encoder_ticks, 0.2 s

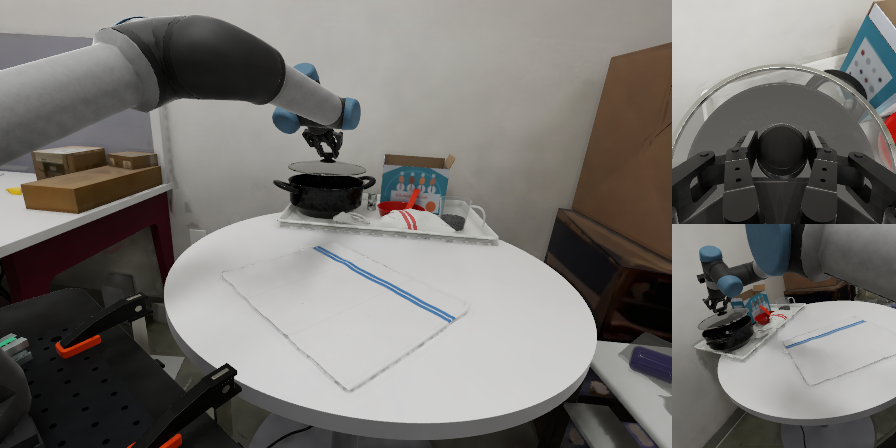R joints -165 -21 32 -139 -90 0, 946 383 207, 60 16 -78, 25 -97 0, 43. Camera 49 -368 358, 75 58 -32, 63 -78 5
165,1808,2415,463,1023,2046,43

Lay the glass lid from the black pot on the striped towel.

165,1806,2418,460,1023,2047,3
